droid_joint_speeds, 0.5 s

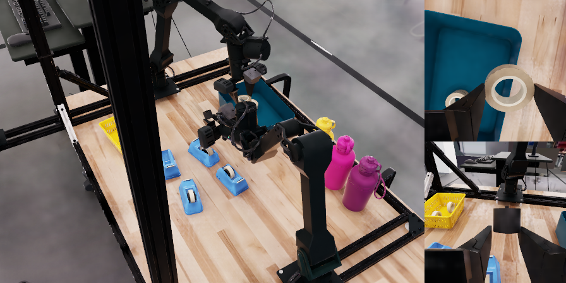R joints -4 111 53 44 -14 -4, 7 66 151, -15 96 -25, 99 16 1, 25. L joints 26 102 84 -58 2 17, 155 112 146, 5 -23 -97, -99 -15 -2, 50. Camera -449 -754 981, 35 62 -70, 87 -49 0

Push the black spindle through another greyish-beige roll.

[0.00, 0.00, 0.00, 0.00, 0.00, 0.00, 0.83, -0.71, -0.70, -0.61, 0.56, -0.23, -0.66, 0.52]
